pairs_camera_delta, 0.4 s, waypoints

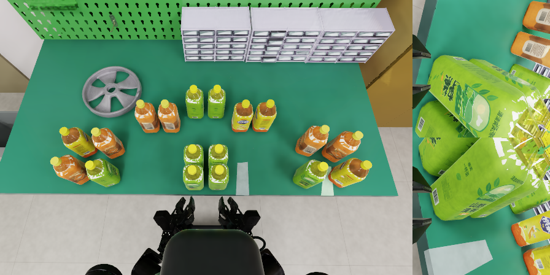R 80 260 956, -21 -62 75, 91 15 38, 33. L -77 260 956, 20 -63 75, 91 -17 -39, 33. Camera 1034, -1 -38 -92

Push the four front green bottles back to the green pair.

R: position x=-18 y=+2 z=+3 rotation rx=+0.0 ry=-0.1 rz=+0.0 grip=-1 | L: position x=+18 y=+1 z=+2 rotation rx=+0.1 ry=+0.1 rz=-0.1 grip=-1
